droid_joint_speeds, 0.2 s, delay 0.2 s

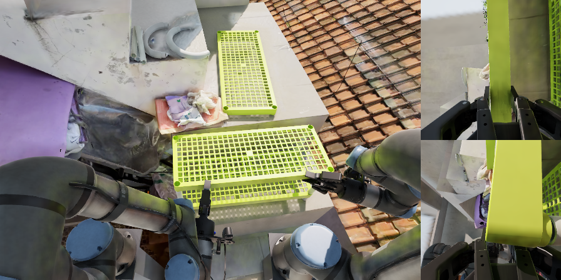R joints -129 -102 -135 -127 160 -98, 231 -348 257, 32 95 1, 7 -1 -100, 32. L joints -169 -98 -142 -108 196 -76, 185 -8 264, 100 -8 6, 6 5 -100, 32. Camera -153 -29 1019, 57 2 -82, 3 -100 0

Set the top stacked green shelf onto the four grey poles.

[0.00, -0.03, -0.01, 0.04, 0.01, 0.00, 1.00, 0.00, -0.03, -0.01, 0.04, 0.00, 0.00, 1.00]
